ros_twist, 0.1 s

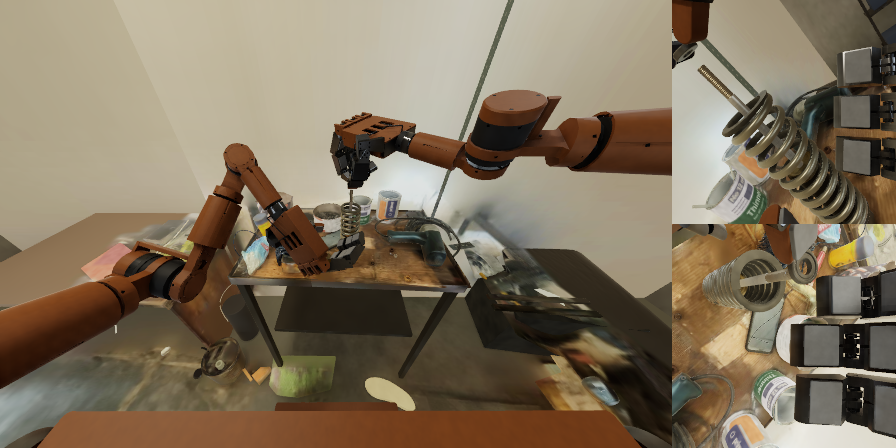R 583 -44 328, -1 -2 -100, -99 16 1, 17, tips -133 -58 126, -130 -90 119, -92 -104 117, -72 -130 105. L 530 21 195, 89 -46 0, -46 -89 0, 60, tips -135 57 130, -153 124 129, -129 152 128, -102 175 117. Base. Head 0 36. Camera 82 1 547, 81 0 -59, 0 -100 0

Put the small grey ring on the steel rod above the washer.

right_twist: {linear: {x: 0.005, y: -0.001, z: -0.009}, angular: {x: 0.00, y: -0.03, z: -0.01}}
right_gripper: {position: 0.017}
right_thumb: {thumb_x: 0.000, thumb_y: 0.000, thumb_z: 0.000}
right_index: {index_x: 0.000, index_y: 0.000, index_z: 0.000}
right_middle: {middle_x: 0.000, middle_y: 0.000, middle_z: 0.000}
right_ring: {ring_x: 0.000, ring_y: 0.000, ring_z: 0.000}
left_twist: {linear: {x: 0.000, y: 0.000, z: 0.000}, angular: {x: 0.00, y: 0.00, z: 0.00}}
left_gripper: {position: 0.059}
left_thumb: {thumb_x: 0.000, thumb_y: 0.000, thumb_z: 0.000}
left_index: {index_x: 0.000, index_y: 0.000, index_z: 0.000}
left_middle: {middle_x: 0.000, middle_y: 0.000, middle_z: 0.000}
left_ring: {ring_x: 0.000, ring_y: 0.000, ring_z: 0.000}
cmd_vel: {linear: {x: 0.000, y: 0.000}, angular: {z: 0.00}}
head: {pan: 0.00, tilt: 0.00}
